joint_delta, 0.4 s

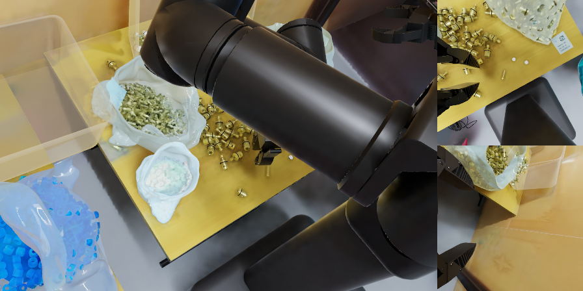R joints 17 -10 -39 -110 10 26 63, 376 -450 192, 77 29 -56, 36 -93 1, 94. L joints -86 18 -126 -121 47 56 -11, 232 27 99, -5 -11 -99, -87 49 0, 29. Camera 51 522 884, 26 -46 -85, -56 -79 25

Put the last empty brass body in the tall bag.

L489492400487345427437501
